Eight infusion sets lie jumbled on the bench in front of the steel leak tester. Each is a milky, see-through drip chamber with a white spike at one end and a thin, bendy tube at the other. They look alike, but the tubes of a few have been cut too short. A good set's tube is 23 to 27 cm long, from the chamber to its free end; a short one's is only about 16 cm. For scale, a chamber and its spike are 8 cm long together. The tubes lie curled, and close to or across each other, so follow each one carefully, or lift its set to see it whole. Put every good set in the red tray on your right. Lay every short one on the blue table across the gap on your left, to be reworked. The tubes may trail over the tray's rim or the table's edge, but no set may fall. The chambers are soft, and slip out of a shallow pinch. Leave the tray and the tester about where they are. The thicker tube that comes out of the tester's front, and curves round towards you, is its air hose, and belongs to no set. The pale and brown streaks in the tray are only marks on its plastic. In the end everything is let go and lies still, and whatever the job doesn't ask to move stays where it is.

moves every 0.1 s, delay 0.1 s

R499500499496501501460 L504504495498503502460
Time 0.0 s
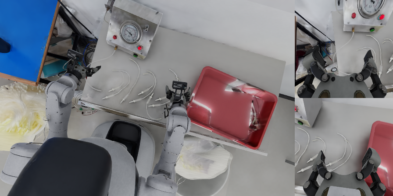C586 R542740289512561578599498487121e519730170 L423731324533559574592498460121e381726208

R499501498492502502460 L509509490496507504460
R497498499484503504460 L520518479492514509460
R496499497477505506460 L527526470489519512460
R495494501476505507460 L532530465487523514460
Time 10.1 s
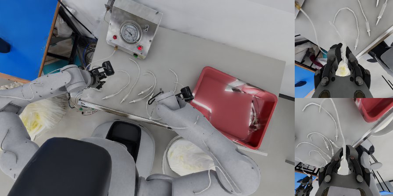C586 R531729261515599503537497407008e564624207 L436738297525596514543502410009e345679259

R558465493499513500493e485455462 L438489520506491503491e461467472
R567468492499514498493 L433489521506490504491
R576477489498516496493 L432491521507490504491
R576486488497517497494e479476493 L432493520507490504491
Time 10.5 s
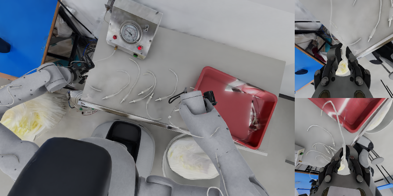C586 R552719257514599498522495403007e561613196 L413734305520595525553511416009e333669250

R575500486496518497495e490492504 L431496520506490504491
R574510487496518497500 L431497521506489504491
R560532488497514499500 L430499521506489504491
R550550489498511500500e512525529 L430502520506490504491
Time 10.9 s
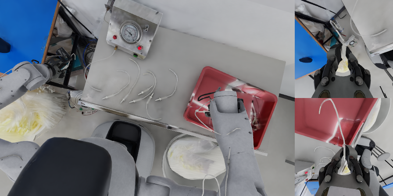C586 R581720252516598490498490400005e558611197 L386732314511593536564521426009e325657237

R530565490498506501496e507529538 L429504519506489505491
R519570491497502499496 L429504518505489505491
R505570493 L430503519505490504491
R500567495 L429503520506490504491
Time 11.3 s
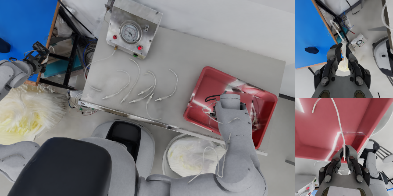C586 R593745250515598488491489401005e563624209 L358733323500589545573531439009e323650229

R499555496 L430508519506489505491
R499545496 L431514517506488505491
R500530498e499521514 L440530515505490504491
R499520498 L448544513504492503491
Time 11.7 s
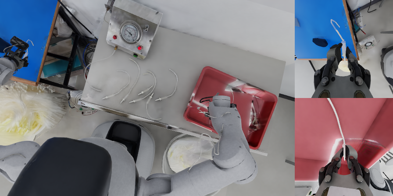C586 R593766249514598487491488401005e565637217 L327738333486583554580542456009e323651229

R500509500 L467555507501496501491
R500503500 L481558502
L493551499
L497542497
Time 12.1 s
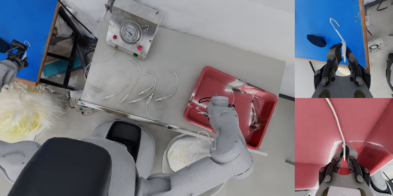C586 R593768249514598487491488401005e565640219 L318756335483582555581543460009e324659235

L499528499
L500519498
L499509500e501510499
L499504499e500507497
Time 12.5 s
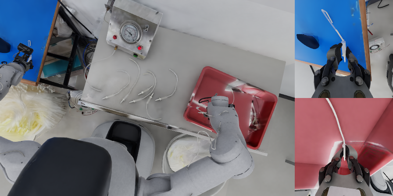C586 R593768249514598487491488401005e565640219 L317767335483582554581543459009e326665238

hold
hold
hold
hold
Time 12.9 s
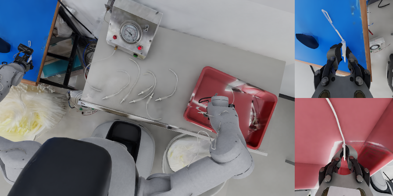C586 R593768249514598487491488401005e565640219 L317767335483582554581543460009e326666238

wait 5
R500500500500500500533 L500500500500500500527
R500499500500500500533 L500500500500500500527
R500498500500500500524 L500498500500500500521
R500497500500500500506 L500497500500500500505
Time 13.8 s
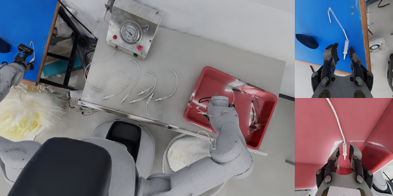C586 R593768250514598487491488401033e565640219 L317767335483583554581543460033e326666238

R498490499 L503490500
R496483498 L505483499
R493466501 L509467500
R489452503 L511455499
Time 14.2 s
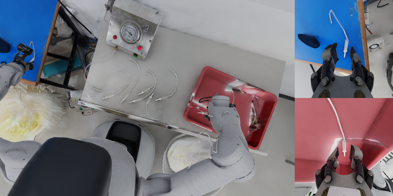C586 R591761249514598486491487401036e564633216 L319761333483583553581543459035e325662236

R477449511501498499500 L510461501
R466453514502496499500 L507473501
R452470518503490500500 L504488500
R445485521505485500500e474477508 L501494501
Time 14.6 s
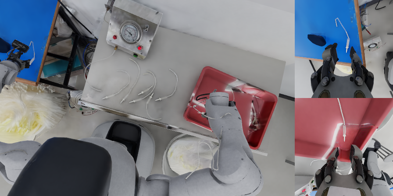C586 R578744255515598490496491401036e558621214 L322749333483583554581543459035e324655233

R440498520504485501500e475486516
R442504518503486500500
R441511519503486500500
R441515517503486500500
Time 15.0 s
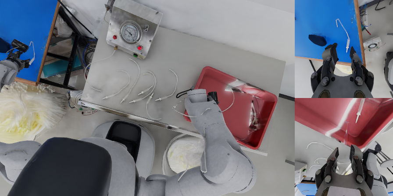C586 R554745265515599500516498401036e549618220 L322749333483583554581543459035e323655233

R444522516502489500500
R446528515500493500500
R455530513499496500500
R464530511e488529526
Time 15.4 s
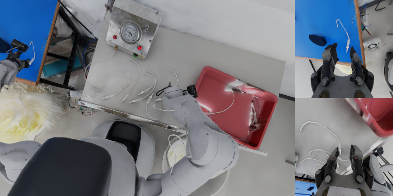C586 R533754272515599504526500403036e542623231 L322749333483582554581543460035e323655233

R478523506e494523517
R485517503
R494508502
R498502501
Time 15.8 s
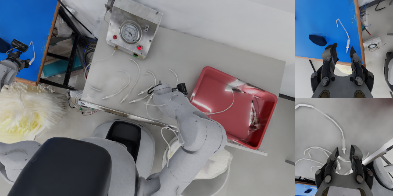C586 R527761274515599504527500404036e539630237 L322749333483583554581543459035e323655233

hold
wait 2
R500509500
R499517500
R499522499
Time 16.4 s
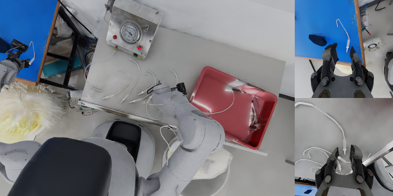C586 R526764274515599504527500404036e538632238 L322749333483583554581543459035e323655233

R499522499
R500516499
R501511499
R501505500
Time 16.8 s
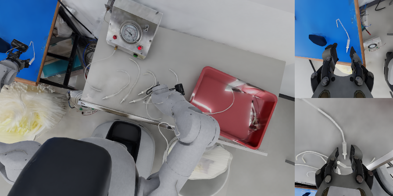C586 R525771274515599504527500404036e537638241 L322749333483582554581543459035e323655233

R501502499
hold
hold
R501500500500500499465
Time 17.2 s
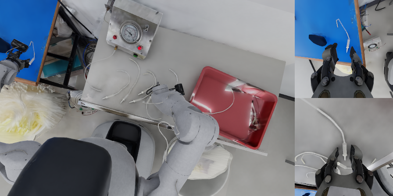C586 R525771274515599504527500404036e537639241 L322749333483582554581543459035e323655233

R501500500500500499465
R500501499500500500478
R500501499500500500493
R500500499500500500493
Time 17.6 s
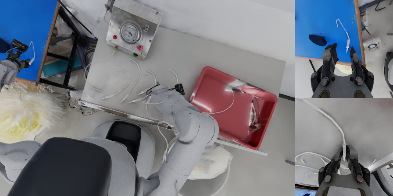C586 R526772274515599504527500404008e537638241 L322749333483583554581543459035e323655233

R500500499500500500493
R500490500
R501479500
R506455502501498500493
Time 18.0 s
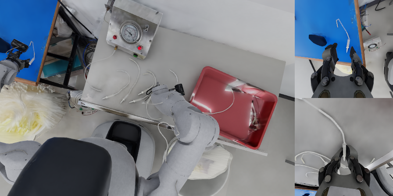C586 R526768274516599504527499404008e538634238 L322749333483583554581543459035e323655233

R510438502501496500493
R517430505502494500493e520454460
R521431504502492500493e522460455
R515448505502494501493
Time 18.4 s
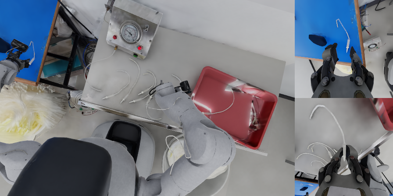C586 R531746273516599504535498406008e542621229 L322749333483583554581543460035e323655233

R510465504502496501493
R505484501
R502495501
hold
